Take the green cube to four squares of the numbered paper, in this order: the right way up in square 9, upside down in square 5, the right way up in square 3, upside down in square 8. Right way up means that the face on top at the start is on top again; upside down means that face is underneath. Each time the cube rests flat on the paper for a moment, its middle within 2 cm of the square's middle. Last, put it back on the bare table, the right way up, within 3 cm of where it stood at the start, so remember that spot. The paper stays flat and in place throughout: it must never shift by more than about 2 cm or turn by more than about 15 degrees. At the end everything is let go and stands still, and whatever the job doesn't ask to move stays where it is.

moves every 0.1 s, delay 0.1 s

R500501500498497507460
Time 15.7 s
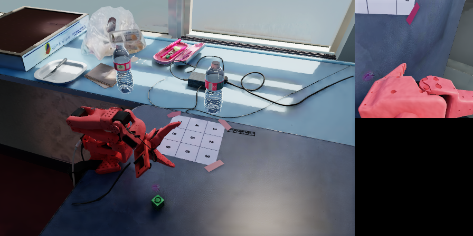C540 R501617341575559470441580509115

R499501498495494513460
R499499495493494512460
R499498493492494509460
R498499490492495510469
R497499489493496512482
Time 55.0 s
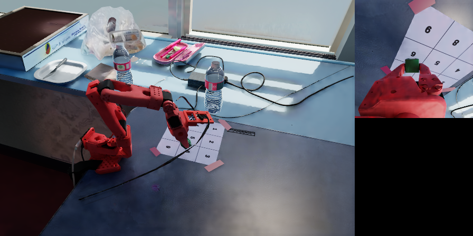C540 R508626364537593504510500401020

R502503477500513485490
R501505478500512485490
R500505480499511485490
R498505482499510485490
R498506484498509485490
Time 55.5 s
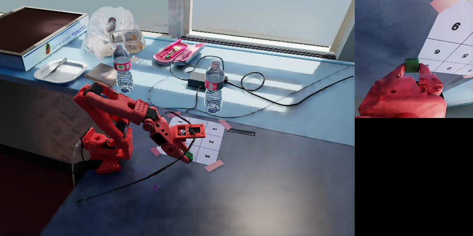C540 R508628354561579493489499401020

R498507487498508485490
R498506489497507485490
R498506492498505489490
R497507495499503494490
R498504498499501497516
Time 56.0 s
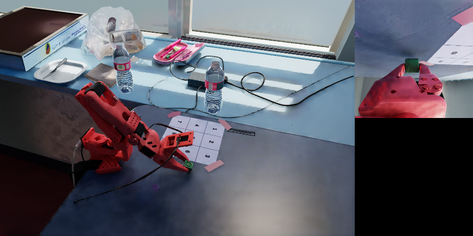C540 R509630349577561484480499402020

R498503499500501500516
R498500496502502508513
R497500494504504516500
R502494495504503515500
R502496497504501517500
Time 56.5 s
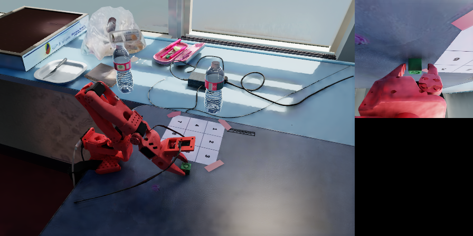C540 R506632348562577485478499403035

R502496498504501517500
R501498499505501518500
R501499499505500518500
R501500499505500518500
R501500500505500519500
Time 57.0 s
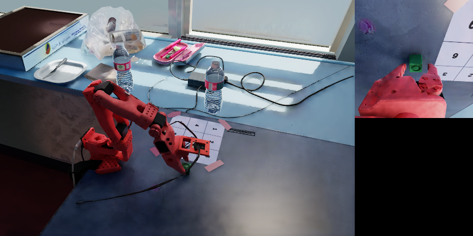C540 R507631348536593491478500403035

R501500500505500518500
R501501500505500518500
R500502500505500519500
R500502500505500519500
R501502500505500518500
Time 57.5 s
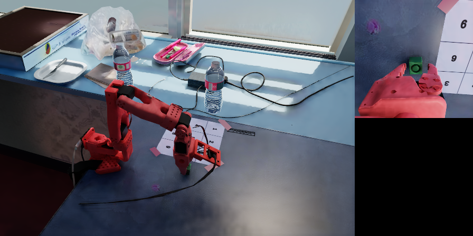C540 R506632348496600501478500403035

R501502500505500518500
R501502500505500518500
R501502500504500514500
R501502499503500510500
R501501499501500505500
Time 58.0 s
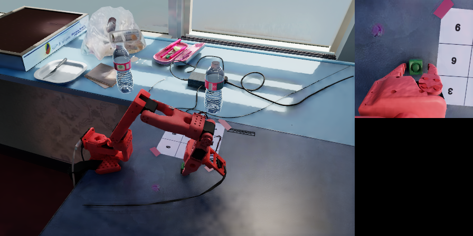C540 R506632348468594508478500403035

hold
hold
hold
R501500503500499500490
R503500505500497499490
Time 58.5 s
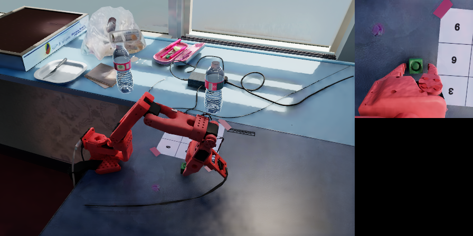C540 R506632348467594508478500403033

R502500504500498499476
R501501502500499500481
R500496499499500495488
R500492497498502490489
R500490493497504486489
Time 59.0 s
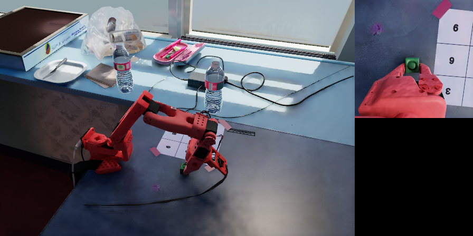C540 R507631349473596506479500402021

R499491490496506485490
R497492487496508485490
R495493486495509485490
R494494483495510484490
R493496482494511485490
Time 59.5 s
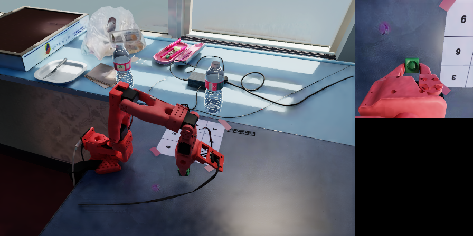C540 R505627342501600500467500406020

R491497482494512485490
R490498482493512485490
R489500481492512486490
R489501482492513486490
R488502483491513487490
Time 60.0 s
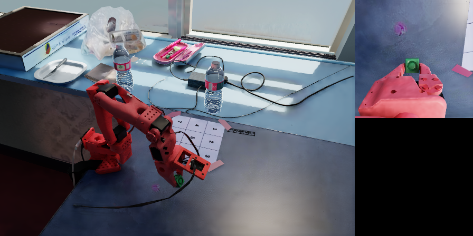C540 R500626333525596484447500415020

R487503483490512487490
R487504485490511488490
R487505487490511488490
R492503493494507493490
R493503494494505494490
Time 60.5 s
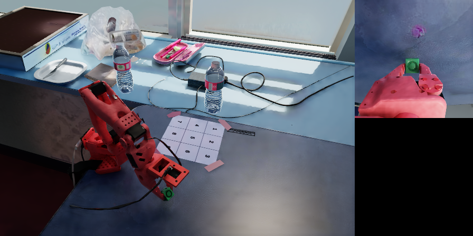C540 R495628327538586465433500426020

R493503491491506491490
R492504493493506493490
R494503495494505494490
R495502495493504494490
R494503495494504495490
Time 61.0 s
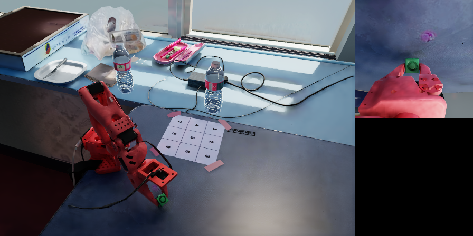C540 R492629323545575452427499432020

R494503495494505495490
R496502497496503496490
R499503500496501496490
R500503500494500495490
R499504502497500498490
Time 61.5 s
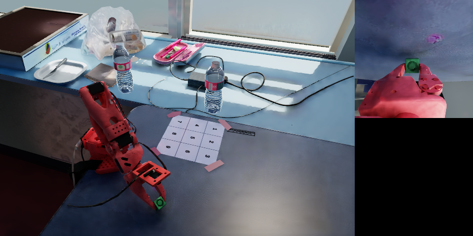C540 R491630322549565443425499434020

R499503502
hold
hold
R499501500500500500516
R499501500500500500516
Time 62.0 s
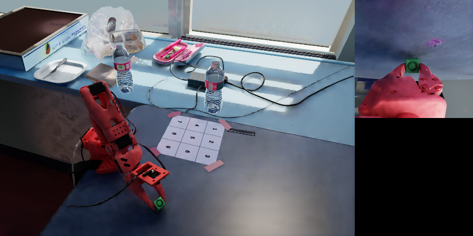C540 R491630322549565443425499434023

R496495499504502503520
R492489497508505507510
R493475498509504508506
R494467504512502509500
R493467508512500509500
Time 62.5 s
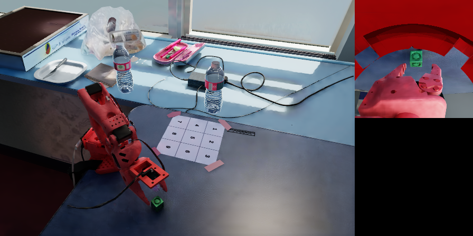C540 R487624324536582456423499437042

R491472511512500510500
R494482508510500508500
R496490506509500507500
R498496503506500504500
R500498500
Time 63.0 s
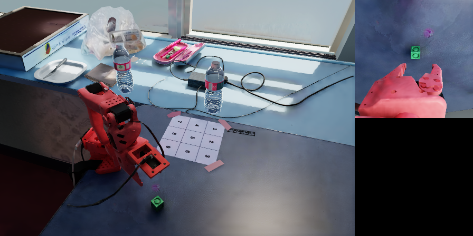C540 R484616328524592470423500437042

hold
hold
hold
hold
hold
hold
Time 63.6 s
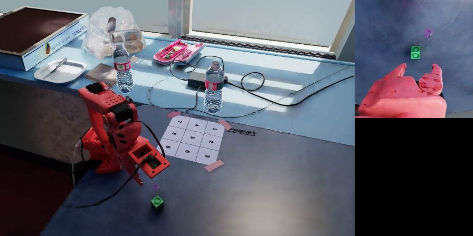C540 R484616328524593470423500437042

hold
hold
hold
hold
hold
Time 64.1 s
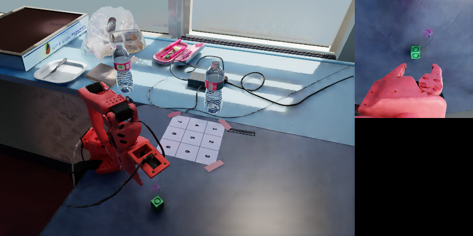C540 R484616328524593470423500437042

hold
hold
hold
hold
hold
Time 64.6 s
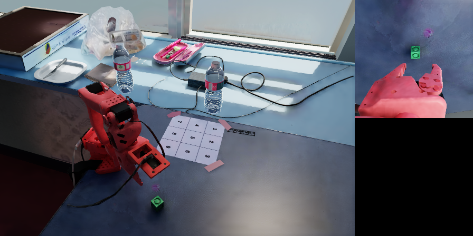C540 R484616328524593470423500437042

done
